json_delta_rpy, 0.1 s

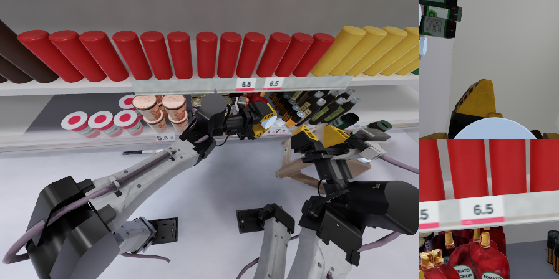R 231 -310 313, 99 -6 13, -6 -100 -6, 74. L 279 -193 302, 5 -100 6, 15 6 99, 46. Camera 77 11 572, 48 -8 -87, -9 -100 4

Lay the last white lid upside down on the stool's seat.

{"right": {"position": {"x": -2.6, "y": 10.4, "z": 1.4}, "rotation": {"roll": -0.7, "pitch": -1.3, "yaw": 3.4}, "grip": 0.79}, "left": {"grip": 0.36}}
